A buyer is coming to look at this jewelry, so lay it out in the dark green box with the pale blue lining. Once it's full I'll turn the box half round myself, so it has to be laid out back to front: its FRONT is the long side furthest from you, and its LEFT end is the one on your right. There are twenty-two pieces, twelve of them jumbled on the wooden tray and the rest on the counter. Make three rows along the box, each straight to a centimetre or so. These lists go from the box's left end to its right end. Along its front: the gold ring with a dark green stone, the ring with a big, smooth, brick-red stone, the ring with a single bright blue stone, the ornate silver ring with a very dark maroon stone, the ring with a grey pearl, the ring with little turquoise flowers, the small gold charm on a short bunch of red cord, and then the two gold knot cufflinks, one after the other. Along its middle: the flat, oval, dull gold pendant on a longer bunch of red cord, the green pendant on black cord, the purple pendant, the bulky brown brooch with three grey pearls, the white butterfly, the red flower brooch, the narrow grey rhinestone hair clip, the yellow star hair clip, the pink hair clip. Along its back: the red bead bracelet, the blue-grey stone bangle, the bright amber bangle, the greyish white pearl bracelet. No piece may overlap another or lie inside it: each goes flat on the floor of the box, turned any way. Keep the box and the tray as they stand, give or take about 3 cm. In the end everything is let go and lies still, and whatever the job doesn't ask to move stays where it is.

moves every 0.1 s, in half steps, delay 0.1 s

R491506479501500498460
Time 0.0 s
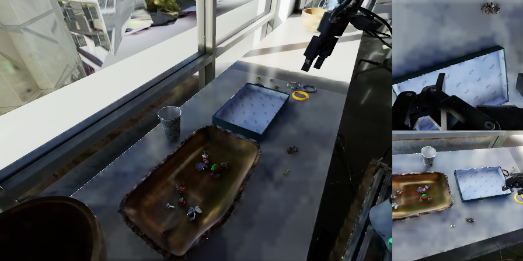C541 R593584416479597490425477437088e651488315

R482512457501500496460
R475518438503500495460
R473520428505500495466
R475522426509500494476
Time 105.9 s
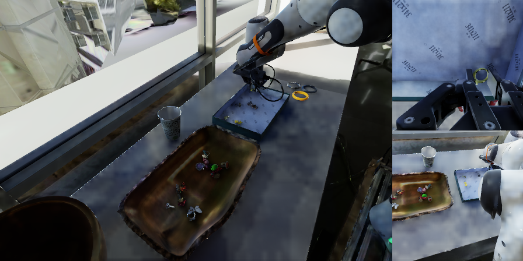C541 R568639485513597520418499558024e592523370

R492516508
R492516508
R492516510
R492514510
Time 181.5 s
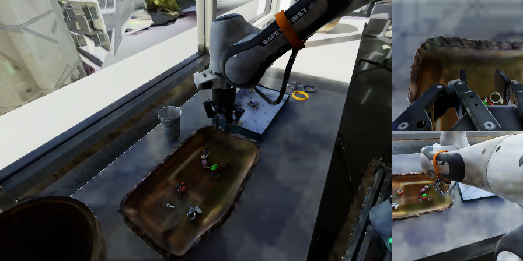C541 R518621387501600496584497445041e607495338

R453500439509496502500
R460500452511498502500
R455502449511496502500
R451502448511496502500
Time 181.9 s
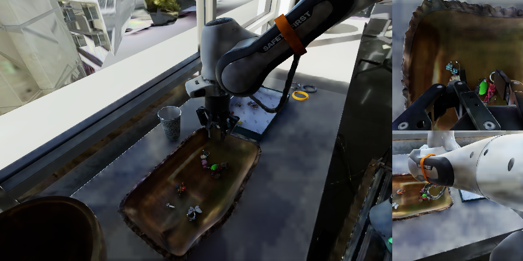C541 R513621376501600496585497448041e606495336

R443504441509496502500
R448504454509496502500
R444506453509496502500
R440510452509496502500
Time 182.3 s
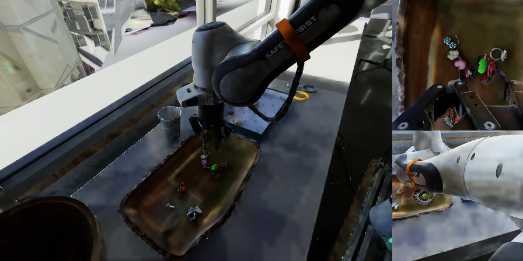C541 R508620367501600496587498451041e605495334

R432512444508496500500
R441514456508496500500
R438516453506496501500
R437516449506496501500
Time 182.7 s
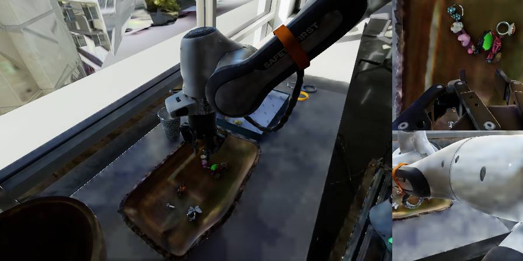C541 R502620358500600497589498454041e602496333

R433516442506496501500
R442514454508498498500
R441516450508496498500
R438516446508496498500
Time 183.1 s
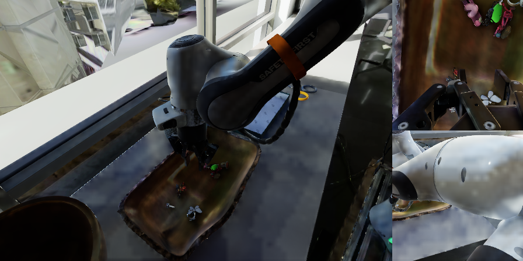C541 R494621347500600497591499458041e598498332

R435518441508496498500
R442518452508496498500
R447520457506498499500
R451520466506498499500
